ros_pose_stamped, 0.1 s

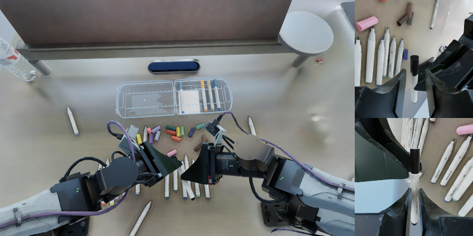R 118 -31 105, 16 88 -45, 19 -47 -86, 11. L 144 3 106, 47 -71 -52, 21 -48 85, 30. Camera 80 4 646, 35 -3 -94, -5 -100 1
right_pose: {position: {x: 0.1179, y: -0.0306, z: 0.1047}, orientation: {x: -0.849, y: -0.041, z: -0.118, w: 0.513}}
right_gripper: {position: 0.0108}
left_pose: {position: {x: 0.1442, y: 0.0035, z: 0.1056}, orientation: {x: 0.846, y: 0.210, z: 0.162, w: 0.463}}
left_gripper: {position: 0.0297}

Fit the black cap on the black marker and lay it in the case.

right_pose: {position: {x: 0.1136, y: -0.0350, z: 0.1099}, orientation: {x: -0.848, y: -0.051, z: -0.110, w: 0.515}}
right_gripper: {position: 0.0000}
left_pose: {position: {x: 0.1464, y: 0.0297, z: 0.1120}, orientation: {x: 0.847, y: 0.230, z: 0.184, w: 0.443}}
